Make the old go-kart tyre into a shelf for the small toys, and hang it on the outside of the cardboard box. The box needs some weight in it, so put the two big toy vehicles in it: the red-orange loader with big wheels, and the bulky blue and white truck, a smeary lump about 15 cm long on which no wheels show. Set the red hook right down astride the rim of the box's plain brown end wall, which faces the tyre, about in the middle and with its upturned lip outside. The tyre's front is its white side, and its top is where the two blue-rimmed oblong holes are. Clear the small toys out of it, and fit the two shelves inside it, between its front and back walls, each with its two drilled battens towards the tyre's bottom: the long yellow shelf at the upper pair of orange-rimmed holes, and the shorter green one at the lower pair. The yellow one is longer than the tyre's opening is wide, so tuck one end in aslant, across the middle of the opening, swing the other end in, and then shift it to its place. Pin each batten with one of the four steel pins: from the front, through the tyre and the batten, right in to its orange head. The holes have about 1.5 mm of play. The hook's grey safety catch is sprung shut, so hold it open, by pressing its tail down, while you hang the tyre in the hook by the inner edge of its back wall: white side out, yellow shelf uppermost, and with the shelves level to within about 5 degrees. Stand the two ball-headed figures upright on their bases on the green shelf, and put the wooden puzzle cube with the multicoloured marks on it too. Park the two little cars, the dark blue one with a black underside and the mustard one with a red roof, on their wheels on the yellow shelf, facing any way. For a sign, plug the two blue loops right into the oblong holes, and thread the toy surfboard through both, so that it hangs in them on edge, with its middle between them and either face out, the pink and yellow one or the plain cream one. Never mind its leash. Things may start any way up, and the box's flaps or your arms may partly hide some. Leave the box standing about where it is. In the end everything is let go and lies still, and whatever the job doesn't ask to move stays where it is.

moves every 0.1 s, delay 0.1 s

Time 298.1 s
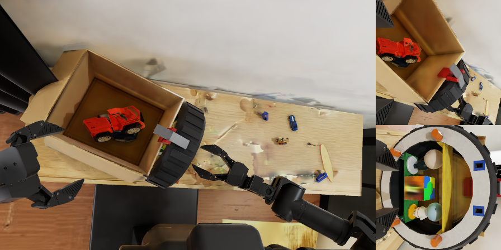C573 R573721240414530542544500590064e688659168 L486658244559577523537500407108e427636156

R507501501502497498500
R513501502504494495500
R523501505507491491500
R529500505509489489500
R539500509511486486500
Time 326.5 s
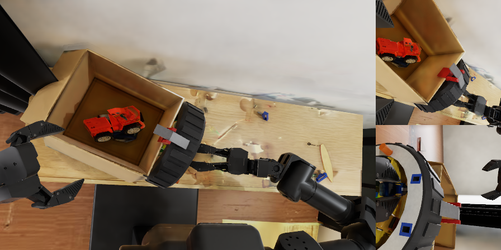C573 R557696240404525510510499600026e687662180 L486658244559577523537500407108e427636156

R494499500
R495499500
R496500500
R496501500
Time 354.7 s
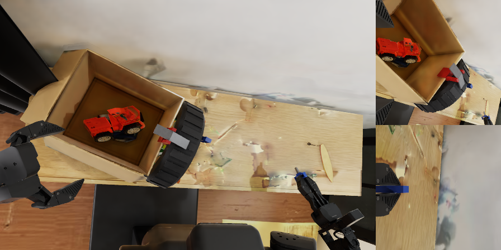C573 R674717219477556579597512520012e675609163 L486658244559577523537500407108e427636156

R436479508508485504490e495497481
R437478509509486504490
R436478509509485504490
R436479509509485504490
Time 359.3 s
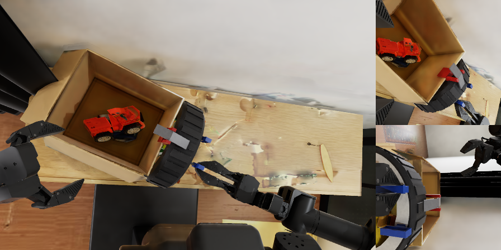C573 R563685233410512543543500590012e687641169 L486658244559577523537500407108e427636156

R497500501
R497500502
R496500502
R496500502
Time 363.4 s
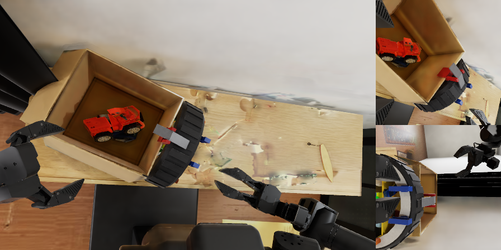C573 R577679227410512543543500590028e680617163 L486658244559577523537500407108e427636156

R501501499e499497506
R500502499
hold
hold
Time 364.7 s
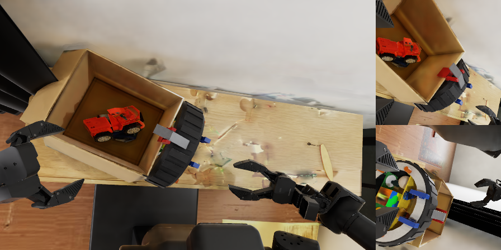C573 R588684226406528522515474596062e677611164 L486658244559577523537500407108e427636156

R535510505517481481500
R535512505517481481500
R536511506517481481500
R537510507517481482500
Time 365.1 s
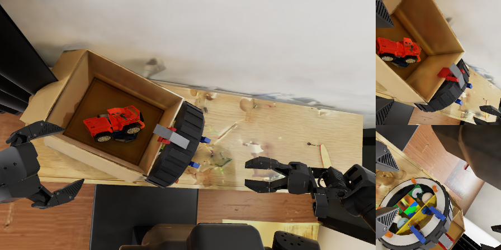C573 R602689226414550505478453586062e677611165 L486658244559577523537500407108e427636156

R538510507517481482500
R539511507517481482500
R540511507517481482500
R542511507517481482500
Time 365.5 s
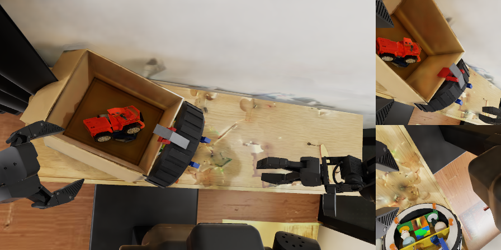C573 R620695228433574496438447558062e680618165 L486658244559577523537500407108e427636156

R544511508517482483500
R546512509517482483500
R550514509517481482500
R553514509517481482500
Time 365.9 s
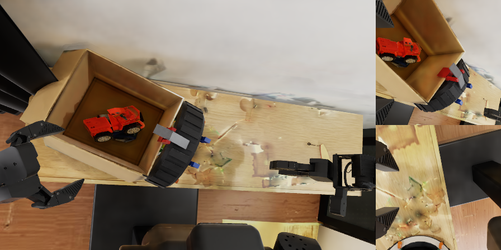C573 R640702229456590499413458526062e684626165 L486658244559577523537500407108e427636156

R548512509514484486500
R541509509512488489500
R538509508510490491500
R537508506508491492500
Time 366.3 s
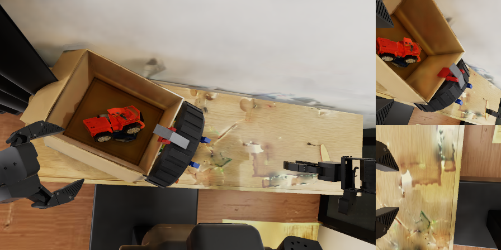C573 R659708232474596509403474499062e686635164 L486658244559577523537500407108e427636156

R543510504507491491500
R546512504508491491500e499504482
R548513504507492492500
R550514504506492493500
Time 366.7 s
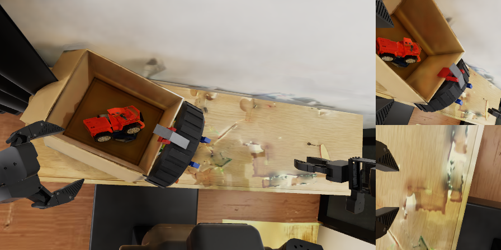C573 R676713234483597516402485486062e685634160 L486658244559577523537500407108e427636156

R558518504505493494500e493480488
R562522500503495495500e493477496
R569526495501497495500
R568526497501498496500
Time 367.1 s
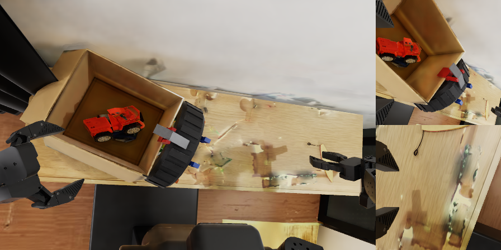C573 R700719238489597523403495475062e684630157 L486658244559577523537500407108e427636156

R567525500500499497500
R566524502500499498500e507514527
R557522502e507516527
R550519499500501498500
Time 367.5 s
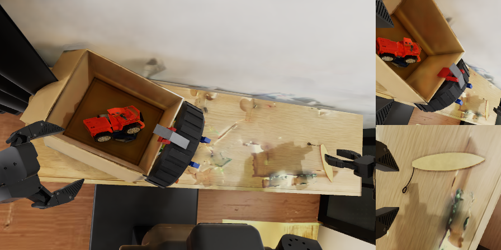C573 R726728239491596525404499472062e686635164 L486658244559577523537500407108e427636156

R534514500
R524508500
R514504502
R508503502
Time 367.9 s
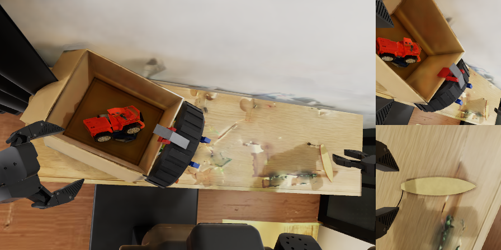C573 R739733239493597525404500472062e688642170 L486658244559577523537500407108e427636156

R503501501
hold
hold
hold
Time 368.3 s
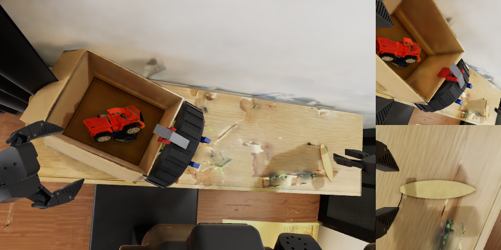C573 R741733239493597525404500472062e688643171 L486658244559577523537500407108e427636156

R499514503
R498529506
R496533506
R497532505
R498533506
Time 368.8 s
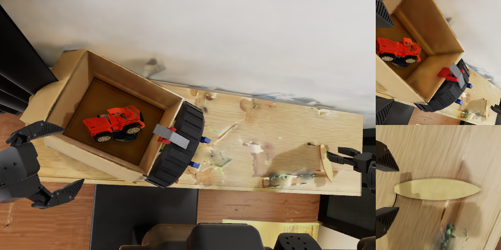C573 R740743242493596526404500472062e688649174 L486658244559577523537500407108e427636156

R497529505
R498522503
R501510501499500500460
R501504500499500500460
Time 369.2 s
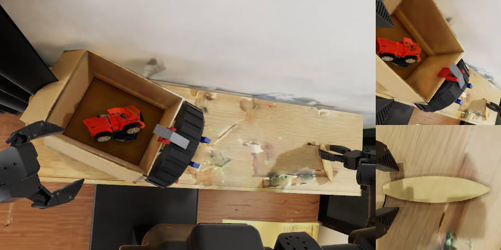C573 R739753244493596525404500472062e688656177 L486658244559577523537500407108e427636156

R500499502501500500460
R500499501501500500466
R500500499500500500467
R500501499500500500467
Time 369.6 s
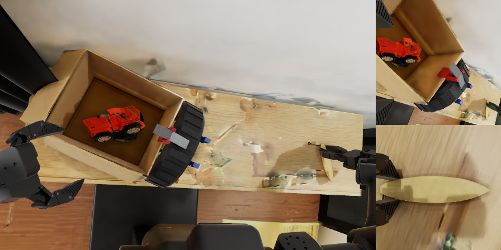C573 R739753244492596525404500472034e688656178 L486658244559577523537500407108e427636156

R500500500500500500467
R501486500
R501471500
R502461501
R501462501
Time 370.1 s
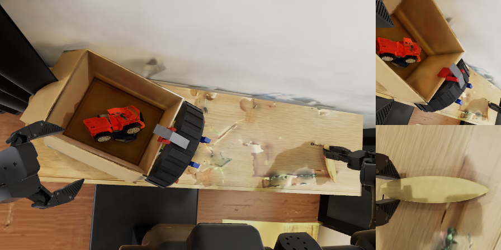C573 R739746243492597525404499472034e688653176 L486658244559577523537500407108e427636156

R501477502
R501492502
hold
hold
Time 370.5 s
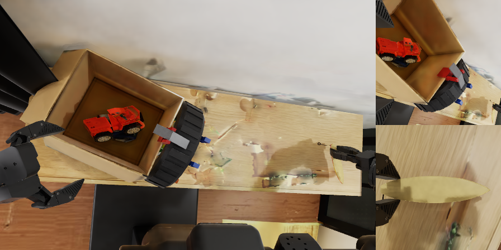C573 R739739243493597525404500472034e688649175 L486658244559577523537500407108e427636156

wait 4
R491497503500501502490
R482494505500502505490
R471489510501503510490
R465485512502504512490
R453482517502505516490
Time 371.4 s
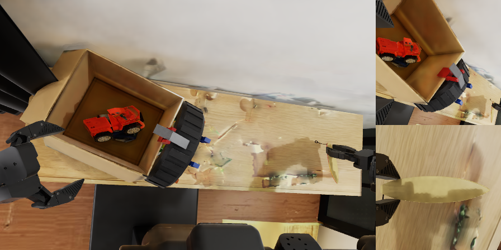C573 R730736246484595526403490476034e688648174 L486658244559577523537500407108e427636156

R444478518502505519490
R440477522503506519490
R440477520502506519490
R441477520502506519490
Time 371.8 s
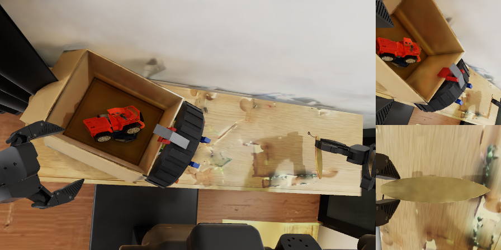C573 R707728253461587530408464484034e688647174 L486658244559577523537500407108e427636156

R441477520503506520490
R441477519503505520490
R442479518502506519490
R442479518502506519490
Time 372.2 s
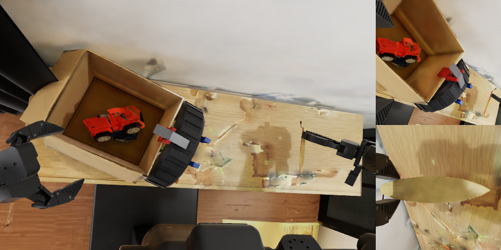C573 R682719261441571538421439491034e688648175 L486658244559577523537500407108e427636156

R442479516501505519490
R443480516501506519490
R443480516501506520490e500492498
R444482515501506519490e500491498
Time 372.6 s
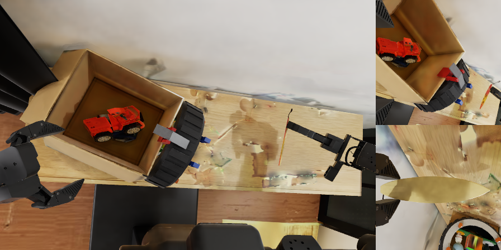C573 R657708269427550546442419495034e688647174 L486658244559577523537500407108e427636156

R443486513500506518490
R441484513500505520490
R441483513501505520490
R440482515501506520490
